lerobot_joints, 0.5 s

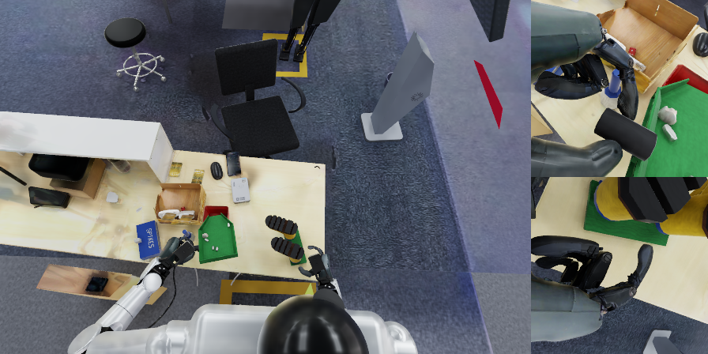R joints 18 -8 28 -105 12 -19 6, 288 -140 135, 41 80 -43, 89 -46 -1, 65, tips 23 81 132, 2 173 141, -23 94 76, -48 99 82, -69 120 74. L joints 14 60 -20 -107 18 8 0, 317 320 190, 12 -76 -64, -98 -18 3, 21, tips 20 -65 80, 9 -133 136, -18 -101 65, -33 -120 76, -54 -128 64. Camera 46 55 1357, 45 -2 -89, -1 -100 2
{"right_j1.pos": 17.6, "right_j2.pos": -8.0, "right_j3.pos": 28.4, "right_j4.pos": -104.9, "right_j5.pos": 12.3, "right_j6.pos": -18.6, "right_j7.pos": 6.3, "right_grip.pos": 67, "right_thumb_x.pos": 23.2, "right_thumb_y.pos": 80.9, "right_thumb_z.pos": 131.9, "right_index_x.pos": 1.6, "right_index_y.pos": 172.7, "right_index_z.pos": 141.3, "right_middle_x.pos": -22.6, "right_middle_y.pos": 93.7, "right_middle_z.pos": 76.0, "right_ring_x.pos": -47.5, "right_ring_y.pos": 98.5, "right_ring_z.pos": 82.3, "right_little_x.pos": -69.0, "right_little_y.pos": 120.2, "right_little_z.pos": 73.9, "left_j1.pos": 14.3, "left_j2.pos": 59.9, "left_j3.pos": -19.8, "left_j4.pos": -107.0, "left_j5.pos": 17.8, "left_j6.pos": 8.3, "left_j7.pos": 0.1, "left_grip.pos": 18, "left_thumb_x.pos": 20.1, "left_thumb_y.pos": -65.0, "left_thumb_z.pos": 80.3, "left_index_x.pos": 8.8, "left_index_y.pos": -132.8, "left_index_z.pos": 136.3, "left_middle_x.pos": -17.9, "left_middle_y.pos": -101.5, "left_middle_z.pos": 65.2, "left_ring_x.pos": -32.9, "left_ring_y.pos": -119.9, "left_ring_z.pos": 75.7, "left_little_x.pos": -54.1, "left_little_y.pos": -128.0, "left_little_z.pos": 63.9}

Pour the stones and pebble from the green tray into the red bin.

{"right_j1.pos": 17.6, "right_j2.pos": -8.0, "right_j3.pos": 28.4, "right_j4.pos": -104.9, "right_j5.pos": 12.3, "right_j6.pos": -18.6, "right_j7.pos": 6.3, "right_grip.pos": 72, "right_thumb_x.pos": 23.2, "right_thumb_y.pos": 81.1, "right_thumb_z.pos": 131.9, "right_index_x.pos": 1.7, "right_index_y.pos": 172.0, "right_index_z.pos": 141.4, "right_middle_x.pos": -22.6, "right_middle_y.pos": 93.7, "right_middle_z.pos": 75.9, "right_ring_x.pos": -47.5, "right_ring_y.pos": 98.5, "right_ring_z.pos": 82.1, "right_little_x.pos": -69.0, "right_little_y.pos": 120.2, "right_little_z.pos": 73.9, "left_j1.pos": 7.3, "left_j2.pos": 63.8, "left_j3.pos": -18.4, "left_j4.pos": -108.1, "left_j5.pos": 29.4, "left_j6.pos": -1.2, "left_j7.pos": 10.2, "left_grip.pos": 0, "left_thumb_x.pos": 20.1, "left_thumb_y.pos": -65.0, "left_thumb_z.pos": 80.3, "left_index_x.pos": 8.8, "left_index_y.pos": -133.2, "left_index_z.pos": 136.5, "left_middle_x.pos": -17.9, "left_middle_y.pos": -101.4, "left_middle_z.pos": 65.3, "left_ring_x.pos": -32.9, "left_ring_y.pos": -119.9, "left_ring_z.pos": 75.8, "left_little_x.pos": -54.1, "left_little_y.pos": -128.0, "left_little_z.pos": 63.9}
